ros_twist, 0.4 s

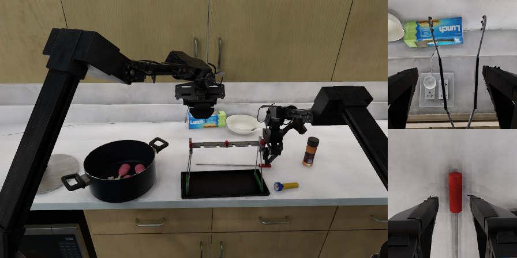R 587 -265 34, 3 -1 -100, -100 8 -3, 31. L 584 1 278, 66 -1 -75, 1 100 -1, 65. Camera -189 44 591, 88 -3 -47, -3 -100 0

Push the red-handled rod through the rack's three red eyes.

right_twist: {linear: {x: 0.000, y: 0.001, z: 0.000}, angular: {x: 0.00, y: 0.00, z: 0.00}}
right_gripper: {position: 0.031}
left_twist: {linear: {x: 0.027, y: -0.001, z: 0.000}, angular: {x: 0.02, y: 0.00, z: 0.01}}
left_gripper: {position: 0.066}
